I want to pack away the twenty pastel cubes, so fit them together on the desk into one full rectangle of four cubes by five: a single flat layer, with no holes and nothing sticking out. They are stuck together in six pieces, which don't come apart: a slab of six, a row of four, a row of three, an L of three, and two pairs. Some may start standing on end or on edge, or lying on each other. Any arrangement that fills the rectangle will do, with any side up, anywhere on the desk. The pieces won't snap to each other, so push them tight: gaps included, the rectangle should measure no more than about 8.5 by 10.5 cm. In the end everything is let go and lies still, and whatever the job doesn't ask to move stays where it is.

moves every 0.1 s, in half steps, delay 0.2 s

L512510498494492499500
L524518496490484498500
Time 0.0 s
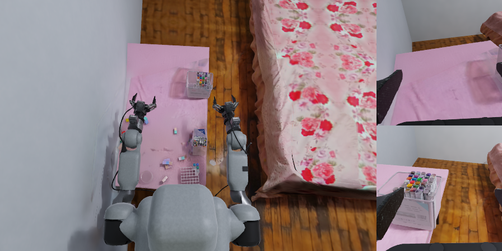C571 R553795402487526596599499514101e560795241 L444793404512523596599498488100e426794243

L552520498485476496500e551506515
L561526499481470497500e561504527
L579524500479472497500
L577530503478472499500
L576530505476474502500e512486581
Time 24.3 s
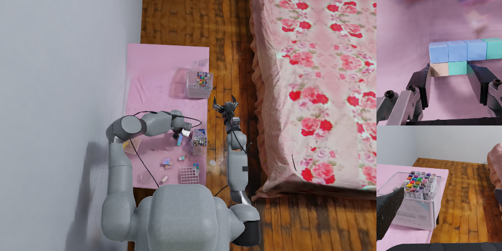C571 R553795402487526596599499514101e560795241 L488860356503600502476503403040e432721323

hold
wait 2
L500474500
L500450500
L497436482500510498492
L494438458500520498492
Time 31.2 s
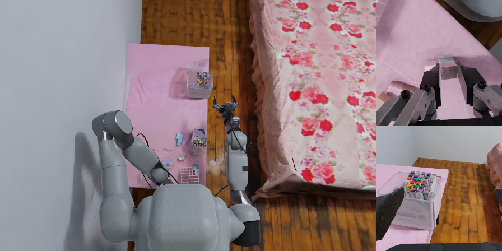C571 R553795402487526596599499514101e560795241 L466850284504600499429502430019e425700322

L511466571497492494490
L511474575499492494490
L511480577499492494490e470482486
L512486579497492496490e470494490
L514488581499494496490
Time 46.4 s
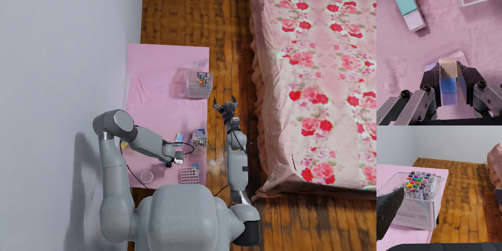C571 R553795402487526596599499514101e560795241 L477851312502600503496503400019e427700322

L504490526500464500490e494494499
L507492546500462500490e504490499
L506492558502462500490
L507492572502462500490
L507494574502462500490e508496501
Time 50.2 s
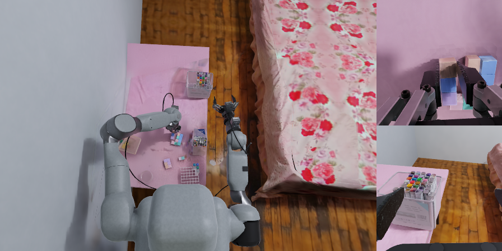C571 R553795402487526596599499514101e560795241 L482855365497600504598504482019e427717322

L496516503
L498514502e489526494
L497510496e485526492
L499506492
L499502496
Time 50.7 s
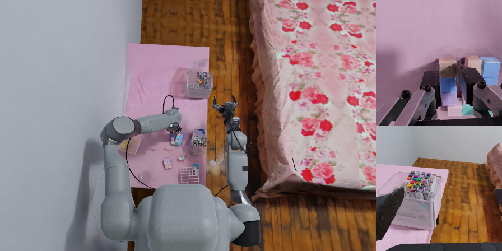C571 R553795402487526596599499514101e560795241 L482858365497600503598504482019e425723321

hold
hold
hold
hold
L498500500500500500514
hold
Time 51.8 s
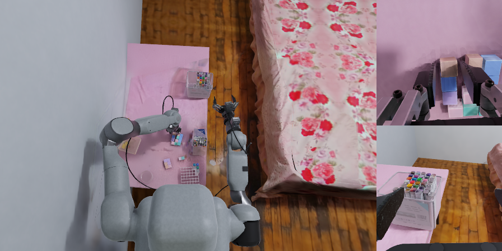C571 R553795402487526596599499514101e560795241 L482859364497600503598503482026e424724321

hold
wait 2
L500474500
L500450500
L502454500500510498540
L501474494500522498540
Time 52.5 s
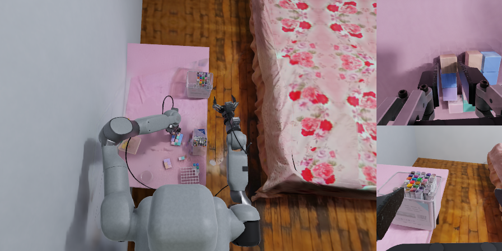C571 R553795402487526596599499514101e560795241 L482856363497600503598503482022e423723321

L494486473500532500540
L490486457500536500529
L489488437498538500518
L485490427498538500508e494448503
L490494449498524500500e513450506
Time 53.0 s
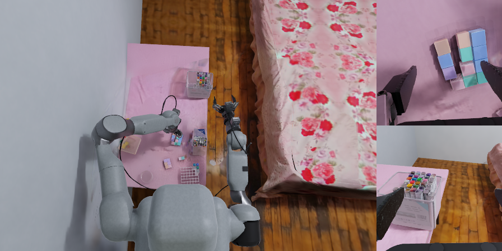C571 R553795402487526596599499514101e560795241 L481850357499600504591503459075e418716320

L485496454501522504500
L485496442500528502500
L489498437498524500500
L487498439498522500500e512460502
L486498433500528500500e521454503
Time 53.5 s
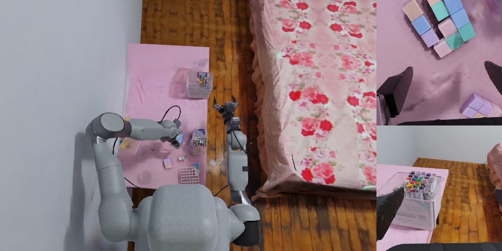C571 R553795402487526596599499514101e560795241 L479849342499600504578503437080e417707320

L481500440500526502500
L483502438498526502500
L487502441498526500500
L488502443498522500500e514482502
L489502469500512500500e516482502
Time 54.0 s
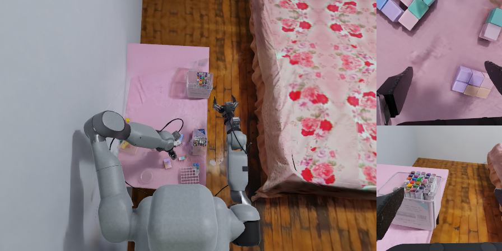C571 R553795402487526596599499514101e560795241 L476849327500600504561503421080e419701321

L493502477500514502500
L493502477500518502500
L494502473498518500500
L493502479498514500500
L494502485500510500500
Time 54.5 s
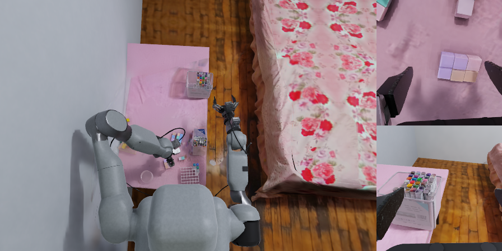C571 R553795402487526596599499514101e560795241 L475850318501600504549503413080e421698321

L496502488500506500500
L496504488500512500500
L497506490500520500500
L496508486500522502500
L495506491500516502500
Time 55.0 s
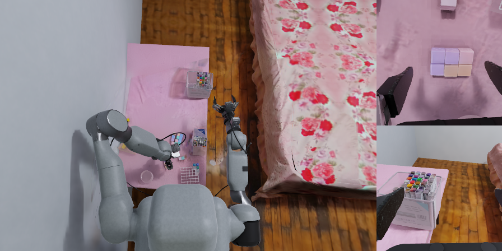C571 R553795402487526596599499514101e560795241 L474851315502600504539503408080e422698321

L497502492498508500500
Le494504499
Le494504499
hold
hold
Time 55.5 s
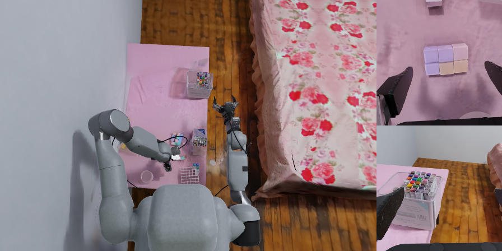C571 R553795402487526596599499514101e560795241 L473851312502600503529502404080e424698322

hold
L498514502
L498524502502498500500
L498526500
L496516499
L498512500
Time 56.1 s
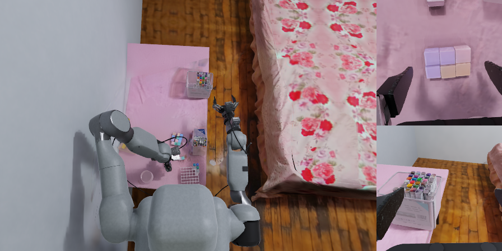C571 R553795402487526596599499514101e560795241 L473854313502600504530503405080e424701322

L498514502
L498516502e492522499
L498516502e492522499
L500516500
L500512502
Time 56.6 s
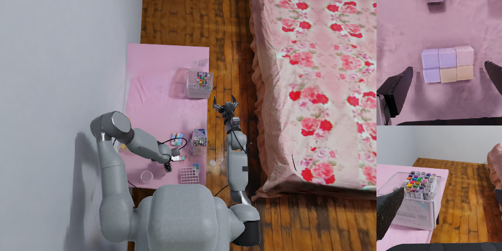C571 R553795402487526596599499514101e560795241 L473858313502600504530503405080e423704322

L500506502
hold
hold
hold
L500500502500500500470
L500500500500500500470
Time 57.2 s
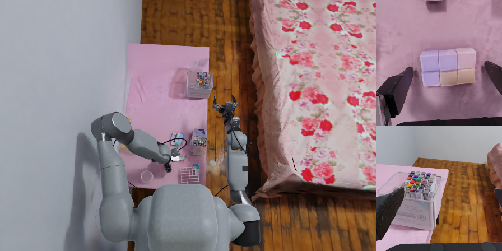C571 R553795402487526596599499514101e560795241 L473860313502600504530503405080e423706322

L500500500500500500479
L500500500500500500492
L500500500500500500492
L500500500500500500492
L500484500
L500468500
L500462516500510500490
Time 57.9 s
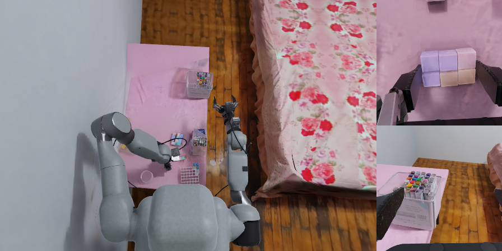C571 R553795402487526596599499514101e560795241 L473859313502600504530503405060e423706322

L501464532500522500490
L497474559502522502490
L493482576502518502490
L492484584502518502490
L494490557502510502490
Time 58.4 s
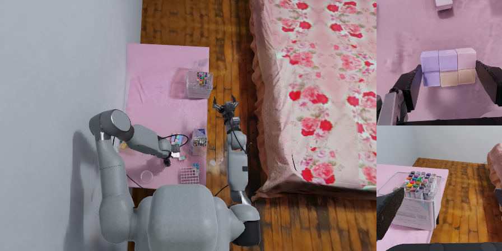C571 R553795402487526596599499514101e560795241 L473852319502600503517502401060e425698322

L496494557502508500490e498498500
L497496563500512500490e498504500
L498494583502512500490
L500496555502508500490
L496500555502510500490
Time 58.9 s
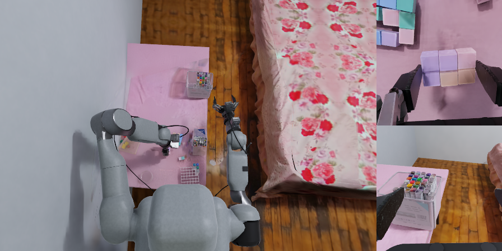C571 R553795402487526596599499514101e560795241 L472850334502600502504502400060e427696322

L496502557500514500490e496518503
L494500568502512502490e490524501
L500502553502506500490
L503500532
L502504524500506500490
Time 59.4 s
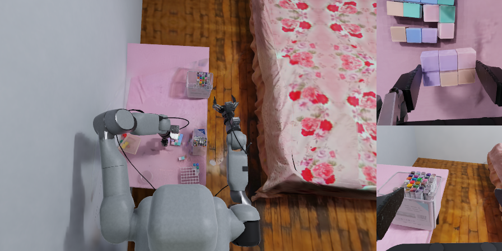C571 R553795402487526596599499514101e560795241 L471850348502600502493503400060e428698322

L501506522500512500490e488522500
L498506527502510500490e480526499
L501504520500506498490
L503504518500506498490
L501504518500506500490
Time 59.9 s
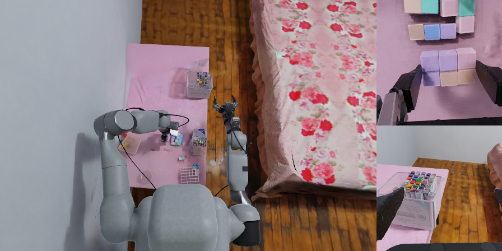C571 R553795402487526596599499514101e560795241 L470851353502600503485503401060e427702323

L496504517500506500490e484522498
L498504516500506500490e477524497
L502502512
L505500505
hold
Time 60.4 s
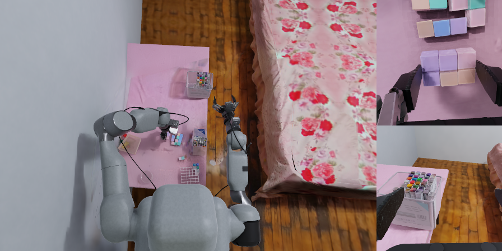C571 R553795402487526596599499514101e560795241 L470852357503600502480503402060e426706322

hold
hold
L506508501
L512518500
L512526498
L508526499e492534497
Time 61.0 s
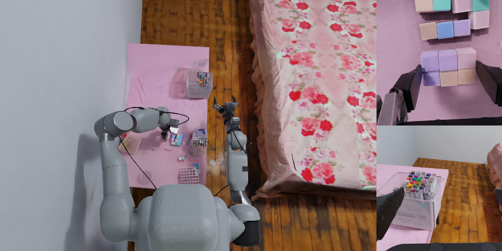C571 R553795402487526596599499514101e560795241 L471854358503600502480503402060e426708322

L504522499e483534496
L504516499
L506508499
L506504501
L512502498
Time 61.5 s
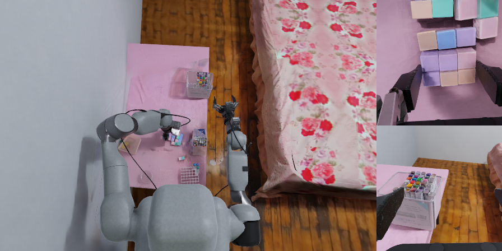C571 R553795402487526596599499514101e560795241 L472859357503600502480503402060e425714322

L514500498e492514497
L516500498e490516498
L512500496
L504500497
hold
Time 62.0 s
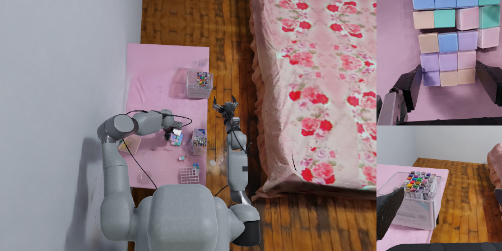C571 R553795402487526596599499514101e560795241 L475859357503600502480503402059e425716322

hold
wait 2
L500500500500498500514
L500500500500498500509
L502500500500500500506
hold
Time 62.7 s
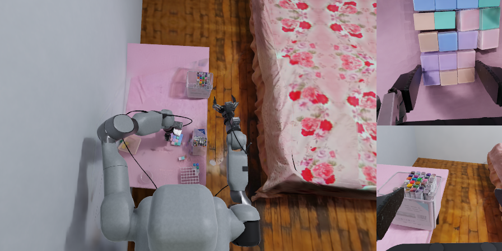C571 R553795402487526596599499514101e560795241 L475859357503600502480503402064e425716322

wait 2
L500478500
L500456500
L505452491501490496472
L511460478499480492472
L521474450497480492481
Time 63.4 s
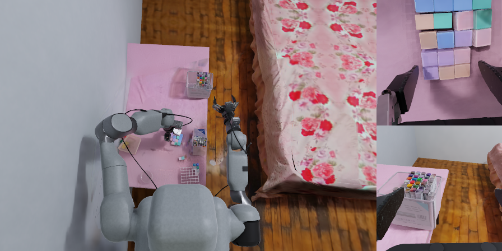C571 R553795402487526596599499514101e560795241 L475854356503600503482503402064e423713322

L530478441499482492495
L533482435499486492500
L529488433499486492500e485484496
L532492429499486492500e496484499
L523494434499488496500
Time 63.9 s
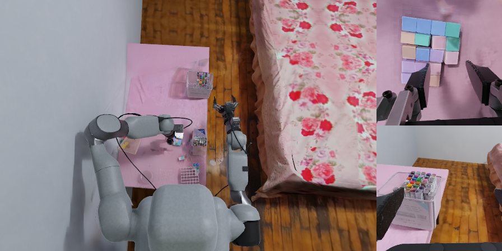C571 R553795402487526596599499514101e560795241 L481848345509600503500503400041e414711319

L523498434499488496500
L525500440499488494500e500496500
L524502444497488494500e515486506
L513500462500492498500
L506500475
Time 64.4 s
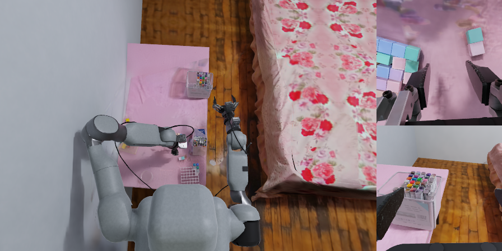C571 R553795402487526596599499514101e560795241 L488848330514599504513503401041e412710319

L507504477499494496500e517484506
L507504481501490496500e524480509
L500504484502492500500
L504504485500494498500
L506506485499494496500e515492504
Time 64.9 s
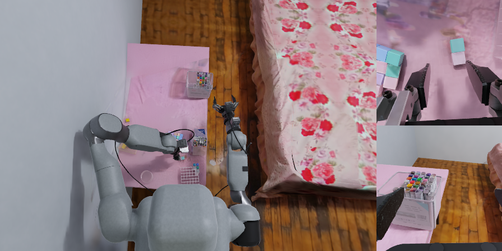C571 R553795402487526596599499514101e560795241 L491848324516598506521503402041e415707320

L506504487501492496500e519488505
L500504488502494500500
L500502488
L503502492
hold
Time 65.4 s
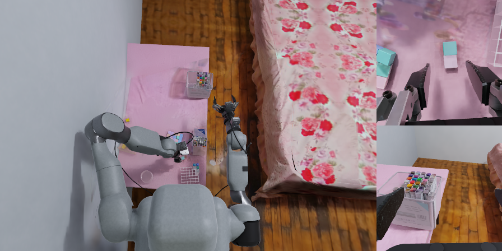C571 R553795402487526596599499514101e560795241 L492849321518598508527503404041e417706320

hold
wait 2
L502514502500496498500
L502526500
L498528500
L498518502e515506504
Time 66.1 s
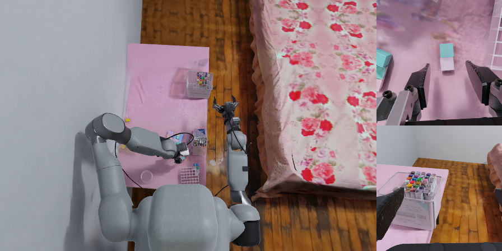C571 R553795402487526596599499514101e560795241 L493851320519598508528502404041e417708320

L496514503e515502504
L496514503
L495516505
L496518503
L496518501
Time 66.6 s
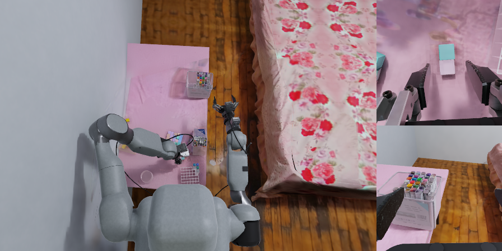C571 R553795402487526596599499514101e560795241 L493855320519598508529502404041e419711321

L498516500
L498508502
L498504502
hold
hold
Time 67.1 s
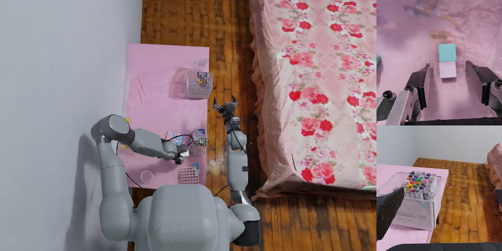C571 R553795402487526596599499514101e560795241 L493858320519598508529502404041e420713321

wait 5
L500500500500498500469
L500500500500498500469
L500498500500500500479
L500498500500500500492
L500498500500500500492
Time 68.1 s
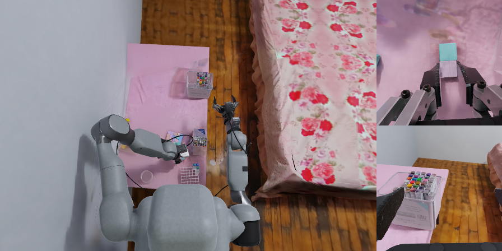C571 R553795402487526596599499514101e560795241 L492859320519598508529502404018e420713321

L500498500500500500492
L500482500
L500468500
L495466509500508500490
L488470516500518500490
L465478536502522502490
L451482550502522500490
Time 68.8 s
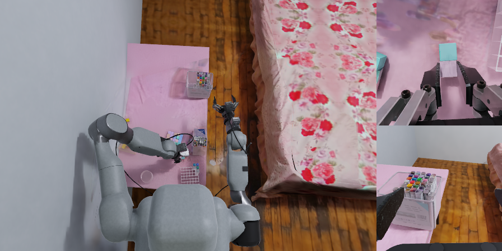C571 R553795402487526596599499514101e560795241 L492853320519598506524502403018e419708321

L453488549500516502490
L453492553502514502490
L454496555502518500490
L449498552502514502490
L453500549503512504490
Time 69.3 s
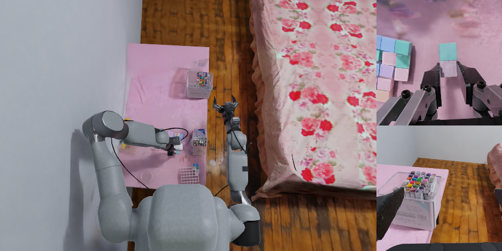C571 R553795402487526596599499514101e560795241 L483849329521598502506501400018e418700320

L460502542500514502490e483504496
L466502541500512502490e481508495
L475502534502508500490
L483502523502506500490
L482506515500508500490
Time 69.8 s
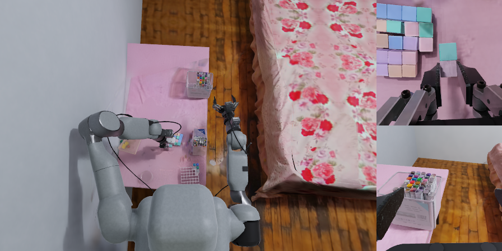C571 R553795402487526596599499514101e560795241 L472849339520598501493502400018e415699319

L484506515500510500490
L484508515500510502490
L488508512500510502490
L488508512500510500490e494514499
L487508510500508500490e490514498
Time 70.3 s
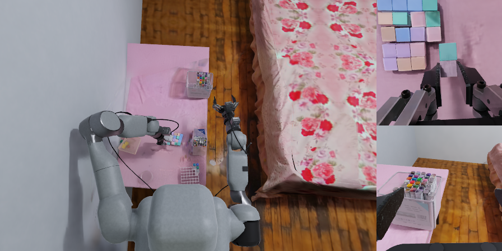C571 R553795402487526596599499514101e560795241 L469850343520598499485502401018e415699319

L493506509500504500490
L499502504
hold
hold
hold
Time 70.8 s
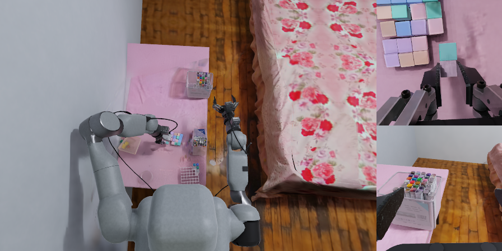C571 R553795402487526596599499514101e560795241 L467851345520598498480502402018e415701319

L508510503
L515520504500502500490
L512516502
L506516501
L502516502
L502518500e490524498
L502516502e487524496
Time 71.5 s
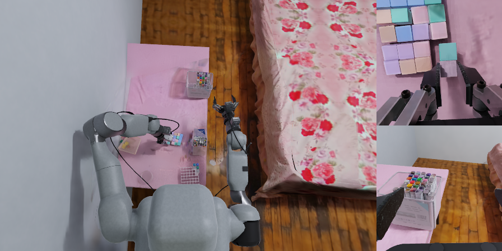C571 R553795402487526596599499514101e560795241 L469855345520598498479502402018e417705320

L502514502
L504510499
L508506499
L508502501
L504500501
